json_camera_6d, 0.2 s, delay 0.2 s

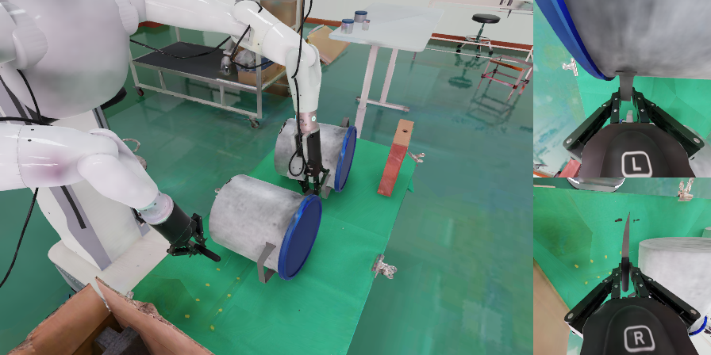R -182 192 866, 20 54 82, 52 -77 37, 17. L 146 60 1017, 14 85 52, -86 -16 48, 23. Camera 841, 0 -77 -64
{"right": {"position": [-0.182, 0.192, 0.866], "rotation": [-0.831, -0.349, 0.434, 0.518, -0.769, 0.374], "gripper": 0.017}, "left": {"position": [0.146, 0.060, 1.017], "rotation": [-0.487, 0.511, -0.708, -0.863, -0.156, 0.481], "gripper": 0.023}}

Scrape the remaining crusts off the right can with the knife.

{"right": {"position": [-0.138, 0.081, 0.851], "rotation": [-0.946, 0.005, 0.325, 0.100, -0.947, 0.306], "gripper": 0.000}, "left": {"position": [0.142, 0.061, 1.018], "rotation": [-0.491, 0.508, -0.708, -0.862, -0.166, 0.479], "gripper": 0.000}}
